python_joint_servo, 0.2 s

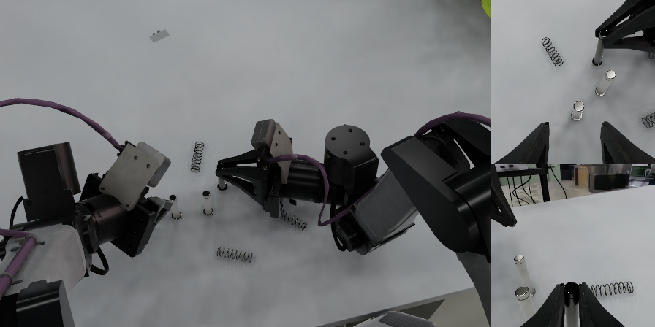R joints 15 140 59 73 -48 -3, 457 23 67, 45 89 -9, 89 -45 -3, 10. L joints 0 105 57 -6 36 38, 419 134 92, 47 -59 -66, -77 -64 1, 36. Camera 10 106 815, 51 -13 -85, -24 -97 0
right.servo_j([0.262, 2.440, 1.037, 1.278, -0.832, -0.059])
right.gripper.move(0.010)
left.servo_j([0.007, 1.835, 0.988, -0.106, 0.632, 0.671])
left.gripper.move(0.036)

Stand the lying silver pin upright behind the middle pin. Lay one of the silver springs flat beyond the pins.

right.servo_j([0.277, 2.471, 1.073, 1.291, -0.803, -0.062])
right.gripper.move(0.000)
